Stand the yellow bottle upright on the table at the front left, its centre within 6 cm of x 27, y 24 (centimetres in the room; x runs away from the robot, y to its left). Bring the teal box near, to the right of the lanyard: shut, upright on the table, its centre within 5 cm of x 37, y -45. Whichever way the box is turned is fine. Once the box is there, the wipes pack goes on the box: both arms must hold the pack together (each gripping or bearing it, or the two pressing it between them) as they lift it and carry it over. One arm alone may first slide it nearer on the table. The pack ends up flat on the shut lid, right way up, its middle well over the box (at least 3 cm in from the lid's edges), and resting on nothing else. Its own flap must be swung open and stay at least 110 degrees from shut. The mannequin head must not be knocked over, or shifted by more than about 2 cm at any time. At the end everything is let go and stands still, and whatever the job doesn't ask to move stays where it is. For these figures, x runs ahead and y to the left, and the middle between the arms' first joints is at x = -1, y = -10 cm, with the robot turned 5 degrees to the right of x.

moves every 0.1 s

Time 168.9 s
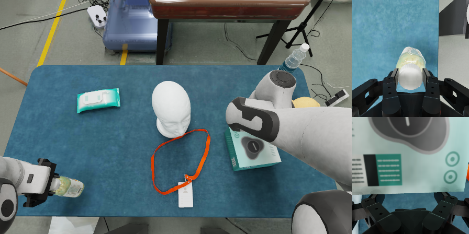C567 R570703329499600499401499486085e560564241 L399676266502600500495500400040e436558167

R510499484 L497503495
R510499485 L497503495
R510499486500503499500 L497504495
R510499486500503499500 L496504495
R510499489 L496503496
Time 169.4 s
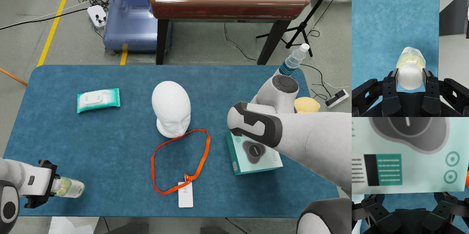C567 R571703325499600499401499487085e560563239 L399678265502600501494501400040e436558167

R509499492 L496502496e499503493
R508499494 L497502496e499503493
R508500495 L498502496
R507500497 L500502497
R504500498 L501502497
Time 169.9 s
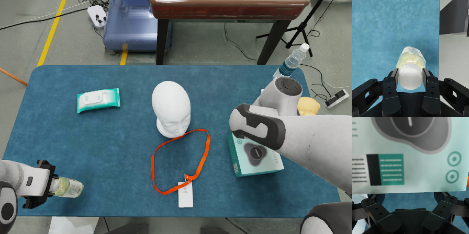C567 R573702323500600499401500488085e560562238 L398678265501600501494501400040e435558167

L502502497
L503502497
R498500501 L503501497
R498500501 L503501497
R498500501 L502501498
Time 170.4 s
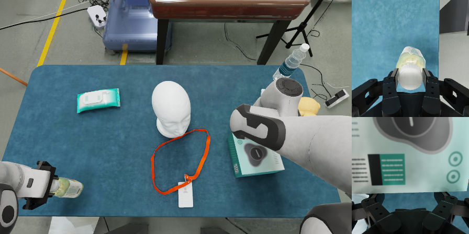C567 R574702323500600499401500489085e560562238 L398678265500600502494502400039e435559165

R498500501 L502501498
R498500501 L502501499
L501501499
hold
hold
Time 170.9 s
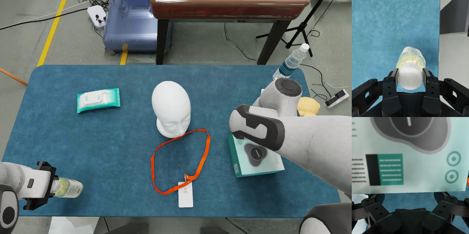C567 R573702323500600499401500489085e560562238 L398678264500600503495503400039e435559165

hold
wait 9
R500494506 L501501499499500500530
R499489510 L501501499499500500530
R499474510 L501501499499500500530
R499462506 L500499501499500500522
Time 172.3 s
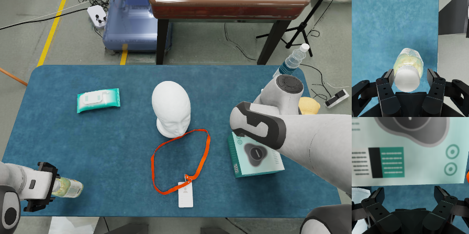C567 R573699325500600501401500489085e560561236 L399679263500600501495501400061e435559165

R499466502 L498497503500500500513
R497456494499499500460 L497483504
R495449488499499500460 L497470504
R489453476498499500460 L496463514501499501500
R483459466498499500460 L495460525501499502500
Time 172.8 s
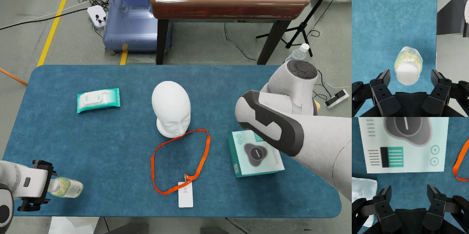C567 R572683325500600501401500489057e559556226 L398674264500600501496501400069e436560164

R480469460499499500460 L496464529
R478479455499498500460 L494476537500498503500
R477485454499498500460 L492488543499497503500
R477487453498498500468 L490498549498497503500
R483491463499499500477 L492503541498498502500
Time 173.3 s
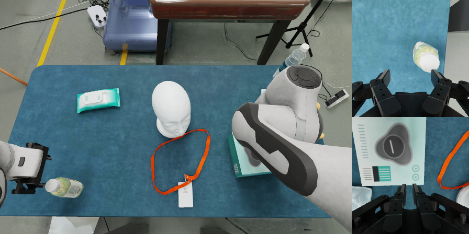C567 R564676313499600501401500488008e558552211 L396666276497600502498502400069e433557170

R486492469499499499487 L491507544498498502480
R489493472 L490508547499498502480
R488493473 L488508553499497503484
R491495478 L490506544500498502494
R493496483 L490509546500498503500
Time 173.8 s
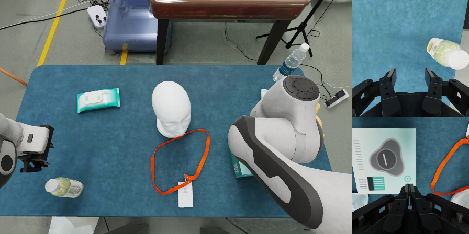C567 R560673306500600501401500488001e558551203 L393669289495600500501500400050e429552189

R497498488 L490511548500497503500
R498499491 L489513552500497503500
R498500493 L492510543500498502500
R498500494 L491512545500498502500
R498500495 L491514547500497502500
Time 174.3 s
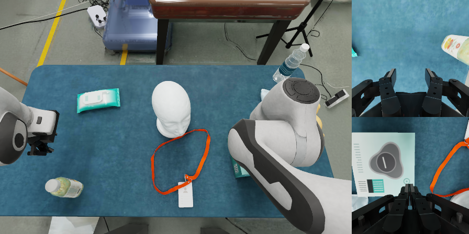C567 R560673304500600500401500488001e558551201 L390674302492600499504499400050e427551206

R498499497 L489516552501497503500
R499499498 L492513543501498502500
L492515545501498503500
L491516548501497503500
L490516553501497503500
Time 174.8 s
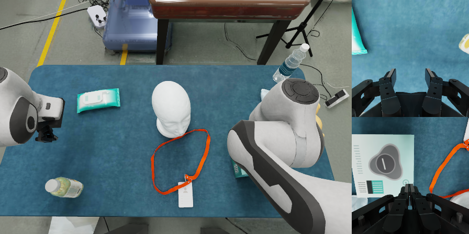C567 R559673303500600500401500487001e558551200 L388680315489599498508498400050e425553221

L491512544501498502500
L491514546501498502500
L490515548502498502500
L489516553502497503500
L492512545502498502500
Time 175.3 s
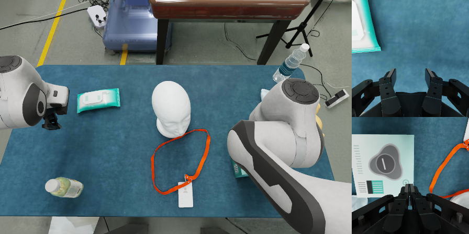C567 R559673303500600500401500487001e558551200 L385685326486599497510498401050e424558234

L492514547502498502500
L491515549502498502500
L490516554502497503500
L492512544502498502500
L492513545501498502500
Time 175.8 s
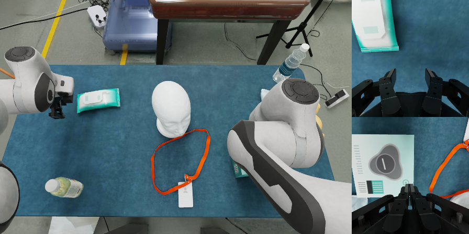C567 R559673303500600500401500487001e558551200 L383691339483599497513499401050e423565247

L492512543501497502500
L492510543501497502500
L493508540
L494505533
L495504528500498501500
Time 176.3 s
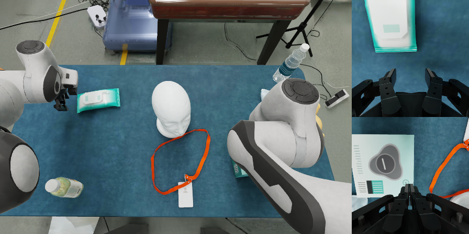C567 R559673303500600500401500487001e558551200 L380696350481598497515500401050e422572256

L496502525
L497500523
L497499521
L497499520
L497499519
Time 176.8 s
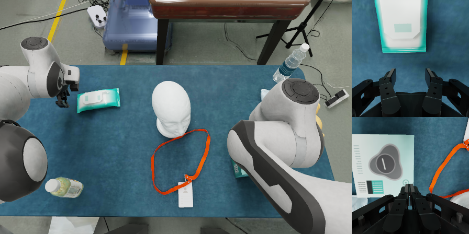C567 R559673303500600500401500487001e558551200 L379699356480598496516499401050e422577260

L497499519501499500500
L498498517
L498497514
L499495511
L500494510
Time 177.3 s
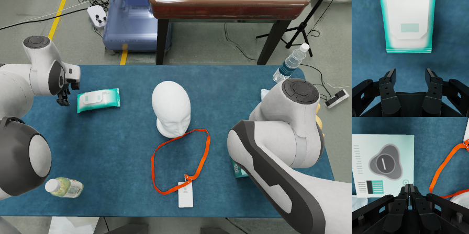C567 R559673303500600500401500487001e558551200 L379700358479598496517499401050e422579262

L500494509
L500495508
L500497505
L500499502
hold
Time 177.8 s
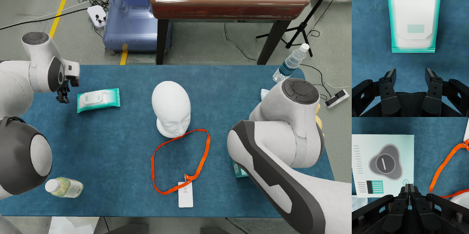C567 R559673303500600500401500487001e558551200 L379698360479598496517500402050e422579263

hold
hold
hold
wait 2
L498512498
L497524496500499500500
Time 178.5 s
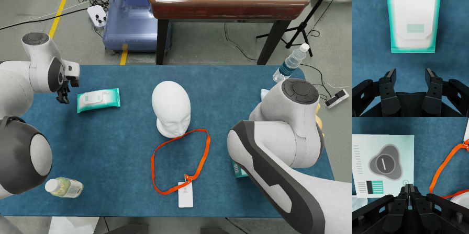C567 R559673303500600500401500487001e558551200 L379699360480598496518500402050e421580263

L495536494
L494545495
L501538498
L509528500
L517514504
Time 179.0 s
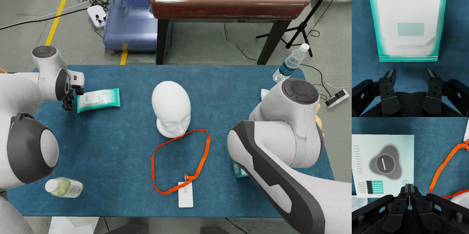C567 R559673303500600500401500487001e558551200 L379712358480598494518498402050e420585267

L521504506
L523499509502503501500
L523498511502506501500
L523498516502514501500
L522499520502521502500
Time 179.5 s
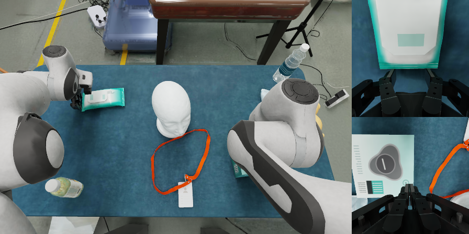C567 R559673303500600500401500487001e558551200 L387713361481598496513498401050e422586268

L521499522502527503500
L520500523502530503500
L521501522501531503500
L522501522501532503500
L524502520501532503500
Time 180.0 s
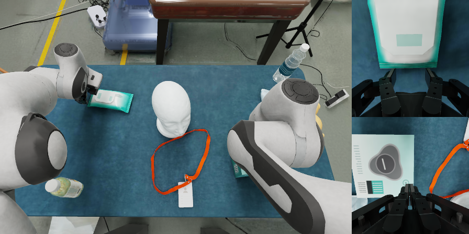C567 R559673303500600500401500487001e558551200 L395712368480598503480499402050e424587269

L526502518501532502500
L528502515501532502500
L528502513502532502500
L529502509502532501500
L531502505501532501500
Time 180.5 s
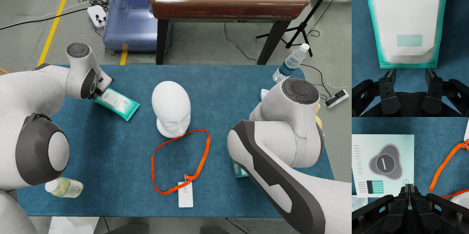C567 R560673303500600500401500487001e558551200 L407712373482598511446499416050e424587269

L532503499501532501500
L533502495501532501500
L534502489501531500500
L535501485500531500500
L534499479500531500500
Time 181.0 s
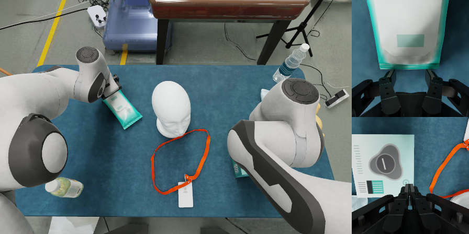C567 R560673303500600500401500487001e558551200 L418714375487598516423500436050e424587269

L533497475500531500500
L533495468499530500500
L532495463499530501500
L530494457499530501500
L529494452499529501500
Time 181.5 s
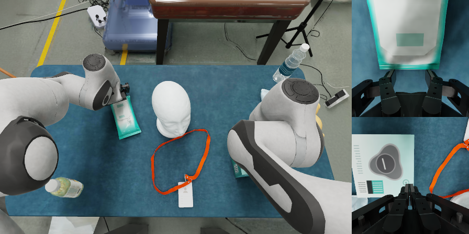C567 R560673303500600500401500487001e558551200 L431714367495598517405501468050e422583266

L525495446498528501500
L521494442498526501500
L514494451499520501500
L509494448499517501500
L507495445498515501500
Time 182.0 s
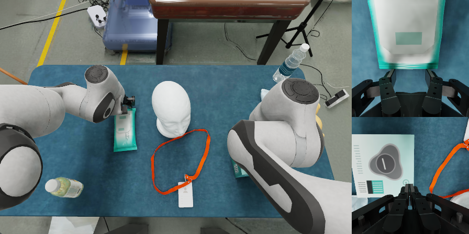C567 R560673303500600500401500487001e558551200 L439714353500599515400501491050e421577260

L505495447498513501500
L502495443498511501500
L499495440498508501500
L498495444498506501500
L495495443499503501500
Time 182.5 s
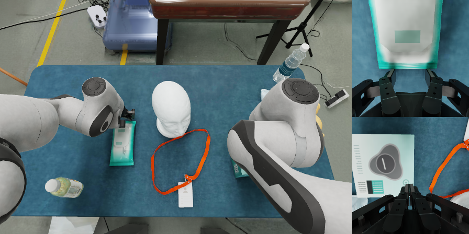C567 R560673303500600500401500487001e558551200 L440714338501599510400501498050e421571254

L494495447499501501500
L494495450499499501500
L494495455
L495495461500497501500
L496496466500496500500
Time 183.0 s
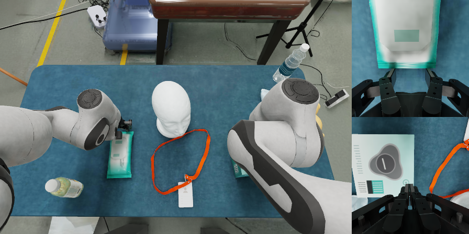C567 R560673303500600500401500487001e558551200 L438714326500600508400500496050e422566249

L497496470501495500500
L497497473501496500500
L497497475501496500500
L496497475501496500500
L496498476501496500500
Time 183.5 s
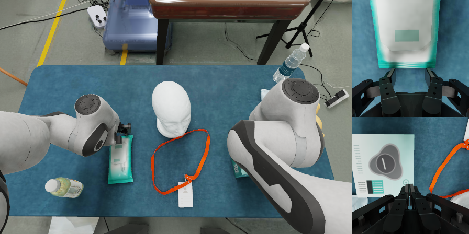C567 R560673303500600500401500487001e558551200 L437713322500600508400500491050e422565246

L496498477501497501500
L497498480
L497498483
L498498485
L499498486
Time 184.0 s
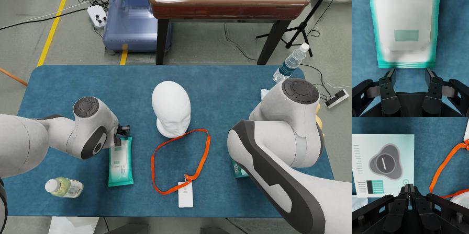C567 R560673303500600500401500487001e558551200 L436713320499600507401500489050e423564245

L499498487
L499498487
L499498488
L500498491
L501499495
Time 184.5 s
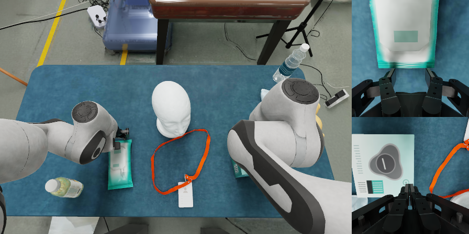C567 R560673303500600500401500487001e558551200 L436713317499600508401500488050e423563243

hold
L500500503
L500500504
L499501504
L499501504
L500501503
L500501503
L500501503
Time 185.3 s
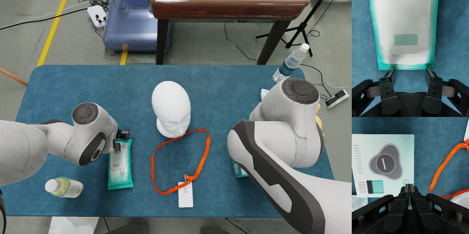C567 R560673303500600500401500487001e558551200 L436712316498600509401499489050e424562242

L500501503
L500502502
L500502501
L501502500
L501503500
L501502500
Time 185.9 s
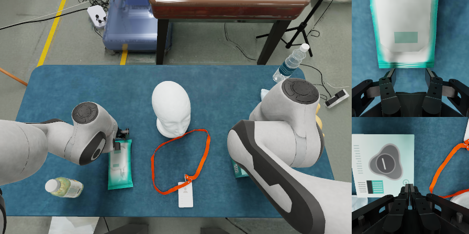C567 R560673303500600500401500487001e558551200 L436712316498600509401499489050e424562242

L500502500
hold
hold
hold
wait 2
L499487502
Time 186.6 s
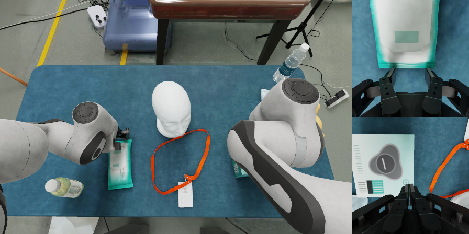C567 R560673303500600500401500487001e558551200 L436713316499600509401500489050e424562242

L499474505
L496466503499498500476
L492461499499496500476
L488467491498489500480
L486475484497483499489
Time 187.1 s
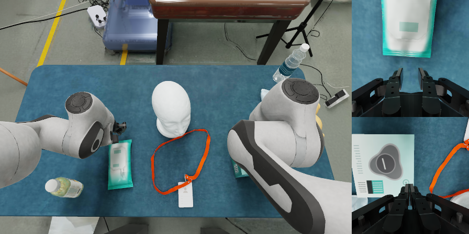C567 R560673303500600500401500487001e558551200 L434704319499600508402501480027e424559237

R487504496500499503499 L485484477496479498500
R474508491501499505499 L485490471496476498500
R460511487501499508499 L486493471496477498500
R451514482501499509499 L488493472497479499500
R447514480501499510499 L489493475497480499500
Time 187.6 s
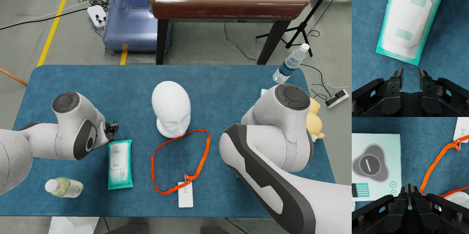C567 R550676301494600500401494487001e557551200 L429702314501600503411502455026e426557232

R459510483501499507499 L492493479498485500500
R460509482501500507499 L492493480498486500500
R459508482502500508499 L491493479498485499500
R454509480502500509499 L490493478498483499500
R461508482502499508499 L491493480498486500500
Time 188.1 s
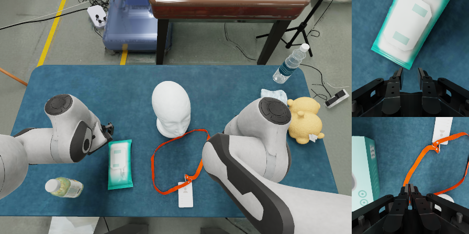C567 R536680297485599501402485487001e556551200 L426702309502600500420502439026e426556230

R460508482502499508499 L491493480498486500500
R458509483502499508499 L492494480498485499500
R454511483502499509499 L491494479498483499500
R461509485501499507499 L492495481498486499500
R460512486501499507499 L492495480498486500500
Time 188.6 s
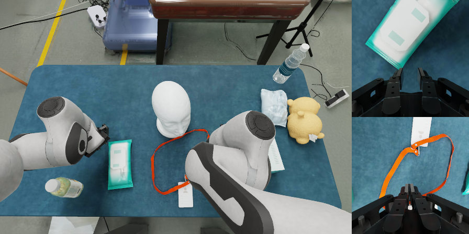C567 R522683293476597503404477487001e555551201 L423701306503600498431501428026e427555228

R458513488501499507499 L493496480498485499500
R454515488501499508499 L493497479498483499500
R461513489501499507499 L495497481498486499500
R460514490501499507499 L495498481498486499500
R458515492501500507499 L496498481498485499500
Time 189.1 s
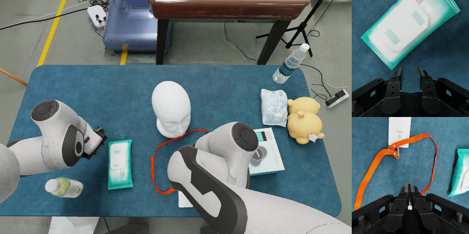C567 R507688289466594505407467486001e552551206 L421702302506600496445500416026e427555227

R453516494501499508499 L495499480498483499500
R459513496501499507499 L496499482498486500500
R457514498501499507499 L496500482498486499500
R454515500501499507499 L497501482498485499500
R449516500501499508499 L498502481498483499500
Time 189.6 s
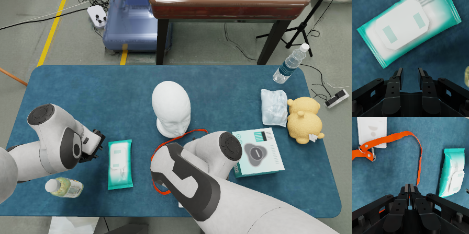C567 R493692287458590506410459486001e546553212 L420704299508600494461498408026e426555226

R456514500501499507499 L498501482498486499500
R456517502501499507499 L499503483498486499500
R455519504502499508499 L499505483499485499500
R451522505502499509499 L499507483498483499500
R458519505501499507499 L500506485499486499500
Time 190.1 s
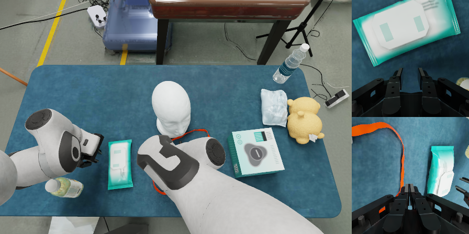C567 R479698288449586507414451485001e539557221 L419706294510599492477495403026e426555226

R458523507501499507499 L500508486499485499500
R459523509501499507499 L500509487500485499500
R459523509502499507499 L500511488500485499500
R461521508501499507499 L500511489500487499500
R467516506501499506499 L500509490500489499500
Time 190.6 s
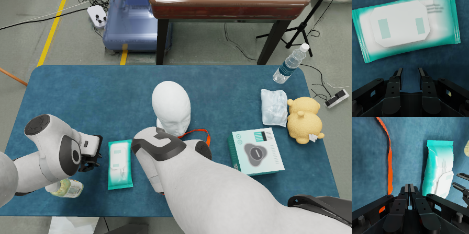C567 R469707290444582508418445484001e532563231 L420708291512599492493492401026e425555227

R470512505501499506499 L500509491500489499500
R473509505501499506499 L500508491500489500500
R475506504500499506499 L499508491500490500500
R476504503500499505499 L499508491500491500500
R477503502500500505499 L500507492501492500500
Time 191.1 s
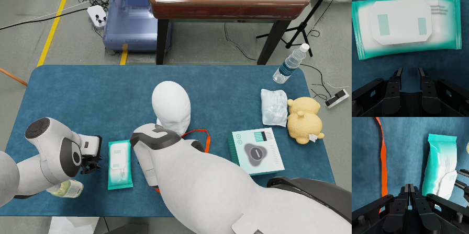C567 R465711292442581508419443484001e528567236 L420710290514599491503491400026e424556229

R477503501500500505499 L500507492501492500500
R478503500500499506499 L500507492501492500500
R478502500500499505499 L500506492501492500500
R481500500500499505499 L499505493501494500500
R483498500500499504499 L499503494501496500500
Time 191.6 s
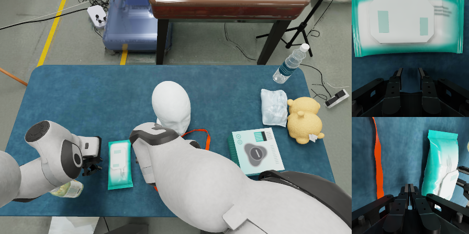C567 R462713293440580509420442484001e527569238 L420712288515598492509490401026e424556230

R485497499501499504499 L499502495501497500500
R485496498501499504499 L499502496
R486496498500499504499 L498502496
R486495498500499504499 L499502496
R488496498500500503499 L499501496
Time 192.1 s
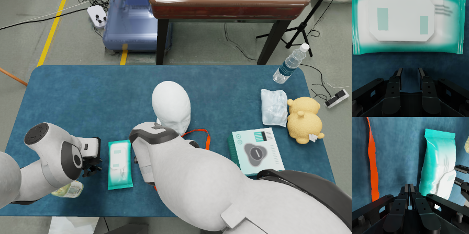C567 R460713293438578509422440483001e526569238 L420713288515599493512491401026e423556230

R492497499 L500500498
R496499499
hold
hold
hold
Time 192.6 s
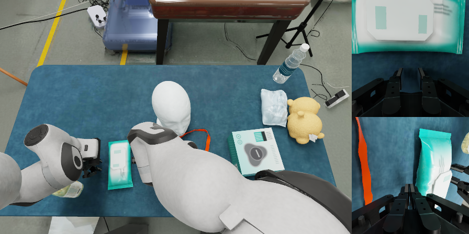C567 R458712293438578509422439483001e526569238 L420713287515599493513491401026e423556230

hold
hold
hold
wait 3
L508499502
L517500503
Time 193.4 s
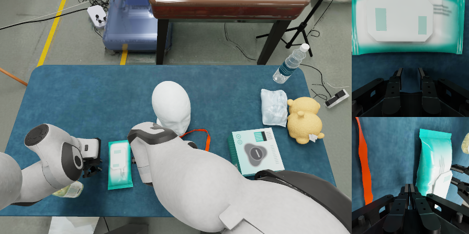C567 R458712293438578509422439483001e526569238 L420713287515599493512491401026e424556230

L524501503
L528501504
L530501504
L530501503
L529501503
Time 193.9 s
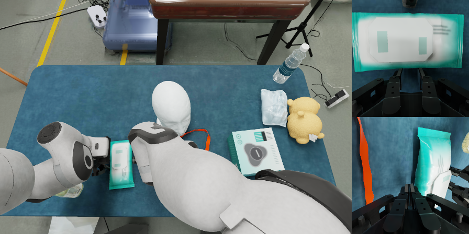C567 R459712293438578509422439484001e526569238 L429712289515599493509492401026e426556230

L529502502
R493500499 L526502502
R487500497 L523502501
R482500495 L522503500
R478500495 L522503500
